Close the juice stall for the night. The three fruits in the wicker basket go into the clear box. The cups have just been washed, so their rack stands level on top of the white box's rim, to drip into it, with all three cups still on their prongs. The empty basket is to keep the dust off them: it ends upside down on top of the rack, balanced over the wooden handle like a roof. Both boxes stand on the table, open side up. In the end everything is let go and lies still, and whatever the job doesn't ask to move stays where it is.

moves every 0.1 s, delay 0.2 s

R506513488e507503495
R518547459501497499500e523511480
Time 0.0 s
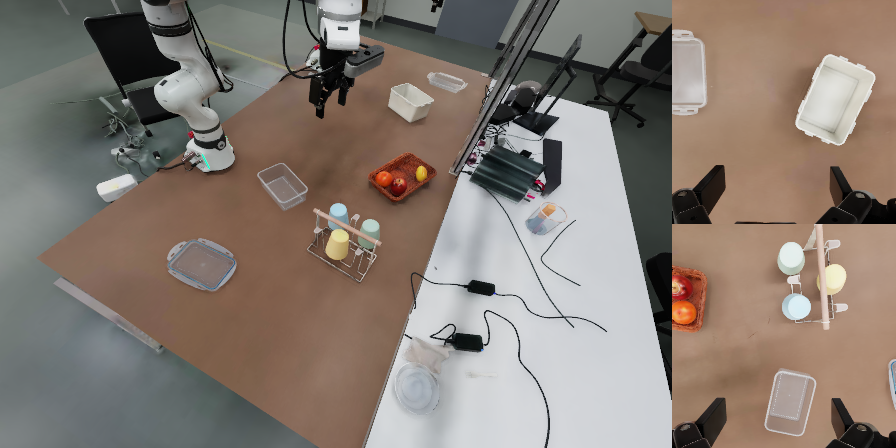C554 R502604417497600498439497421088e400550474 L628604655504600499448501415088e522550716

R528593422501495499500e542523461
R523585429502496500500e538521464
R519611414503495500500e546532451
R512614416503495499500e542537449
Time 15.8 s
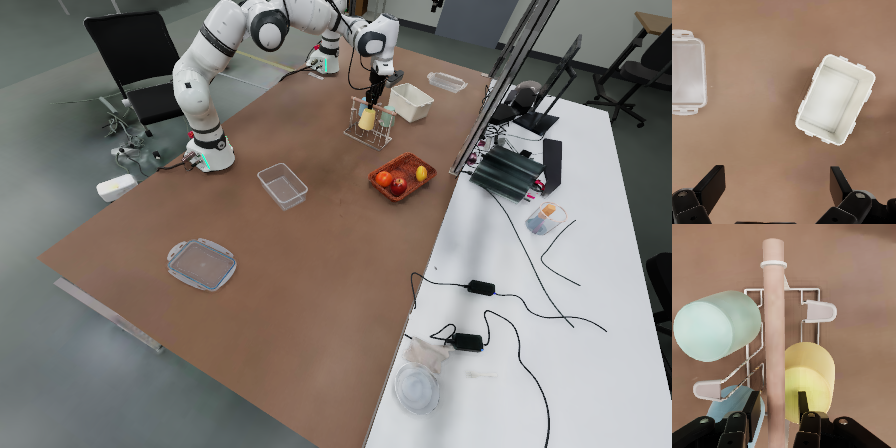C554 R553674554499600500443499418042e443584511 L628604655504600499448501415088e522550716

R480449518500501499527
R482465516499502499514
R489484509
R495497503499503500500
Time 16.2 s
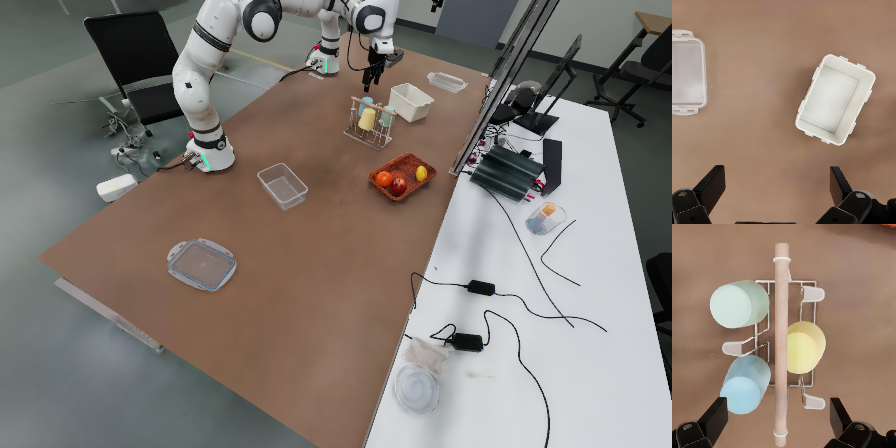C554 R548656558499600501445500417087e438578511 L628604655504600499448501415088e522550716

R500502499499503500500
R502503498499504499500
R503501499499504499500
R504500499499504499500
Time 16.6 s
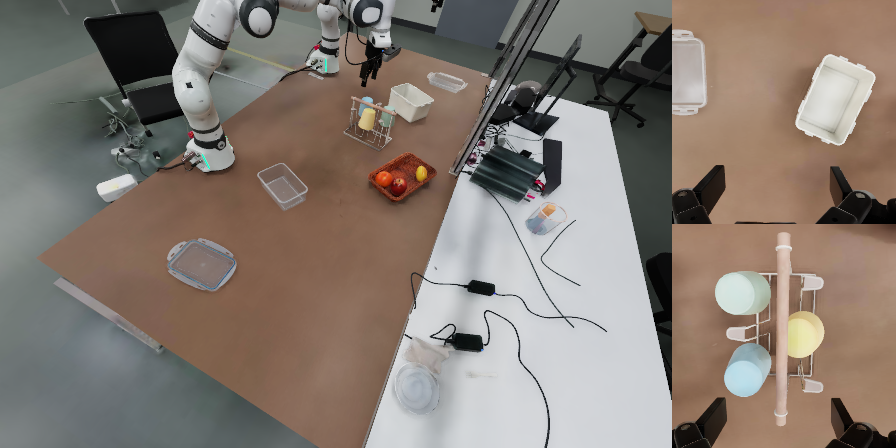C554 R545653560499600501445500416088e436576511 L628604655504600499448501415088e522550716

R504499499499503499500
R504499499
R504499499
R504499500
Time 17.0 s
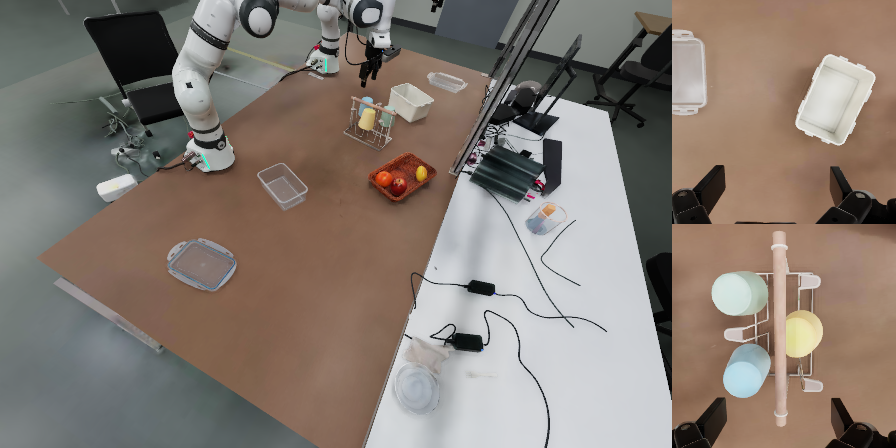C554 R545653560498600501443500418088e436576511 L628604655504600499448501415088e522550716

R503499501
R503499501
R502500501
R502501501
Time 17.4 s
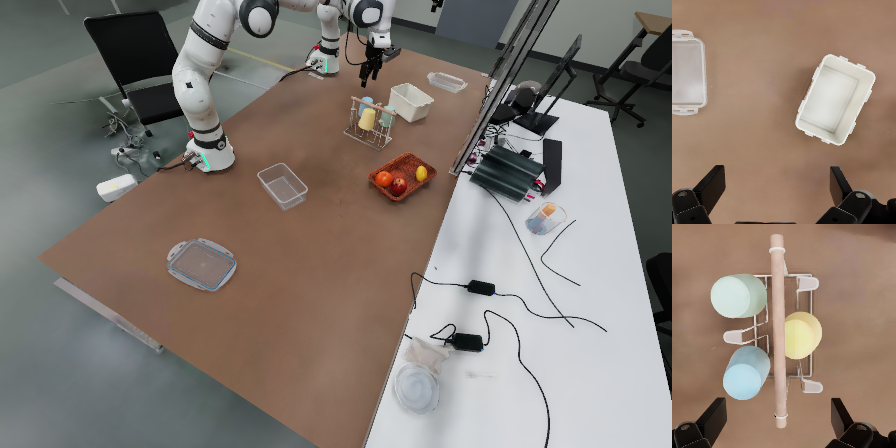C554 R546653560499600501442500418088e436576511 L628604655504600499448501415088e522550716

R502501500
R502502500
R502502499
R502502499
